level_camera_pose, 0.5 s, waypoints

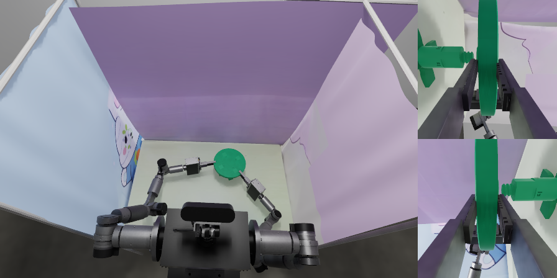R 219 1284 533, -60 1 80, -1 100 -1, 18. L 56 1284 601, 98 1 19, 1 -100 1, 18. Camera 1416, 2 86 52, 100 -2 0
R555821383440501580499600499018 L514821400598501519501400501018

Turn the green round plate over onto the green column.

R555822383440501580500600499000 L514822400598501519501400500000
